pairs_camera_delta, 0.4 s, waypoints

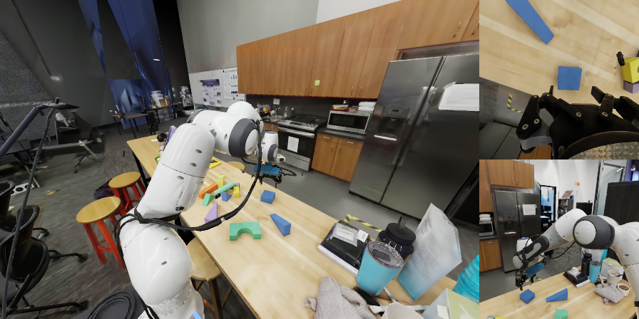R 179 165 981, 5 90 43, -89 -15 42, 89. Camera 688, -5 -90 -44

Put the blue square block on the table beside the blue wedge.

position x=+4 y=+75 z=+40 rotation rx=+0.4 ry=+0.6 rz=+0.6
